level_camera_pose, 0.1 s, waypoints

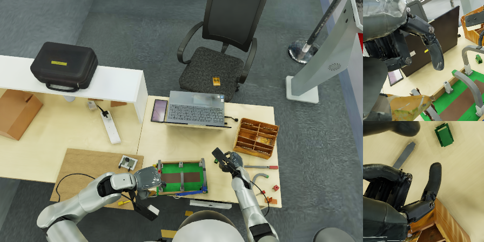R 230 1249 408, -52 82 24, 43 0 90, 35, tips 26 107 127, 18 148 136, 2 107 74, -19 110 78, -39 109 74. L -83 1042 211, 19 98 -3, -79 14 -59, 35, tips 55 -110 116, 59 -151 129, 28 -105 68, 7 -114 72, -12 -119 68. Camera 1320, 1 89 46, 100 -1 0
R557812352448582524543500590035t500500500i500500500m500500500r500500500l500500500 L479760303519598497421514441035t500500500i500500500m500500500r500500500l500500500

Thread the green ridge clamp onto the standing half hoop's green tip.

R557815354451583525544500590035i500499500 L478759302521598496423514438040
